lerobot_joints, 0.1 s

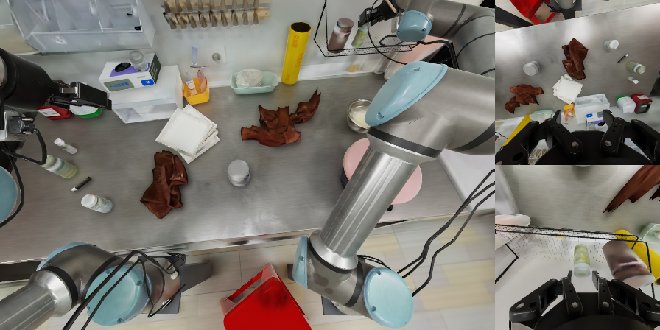R joints 67 -48 55 -131 -69 -28, 913 -450 286, 62 12 -78, -19 98 0, 47. L joints 72 -126 113 -104 -82 -15, 375 357 415, 47 -1 -88, 3 100 0, 88. Camera 77 10 746, 43 1 -90, 1 -100 0
{"right_j1.pos": 67.0, "right_j2.pos": -48.0, "right_j3.pos": 54.7, "right_j4.pos": -130.7, "right_j5.pos": -69.3, "right_j6.pos": -27.8, "right_grip.pos": 54, "left_j1.pos": 71.6, "left_j2.pos": -126.3, "left_j3.pos": 112.7, "left_j4.pos": -103.7, "left_j5.pos": -82.4, "left_j6.pos": -14.5, "left_grip.pos": 100}

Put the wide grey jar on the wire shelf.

{"right_j1.pos": 66.6, "right_j2.pos": -49.8, "right_j3.pos": 54.8, "right_j4.pos": -128.9, "right_j5.pos": -69.1, "right_j6.pos": -28.2, "right_grip.pos": 54, "left_j1.pos": 71.6, "left_j2.pos": -126.3, "left_j3.pos": 112.7, "left_j4.pos": -103.7, "left_j5.pos": -82.4, "left_j6.pos": -14.5, "left_grip.pos": 100}
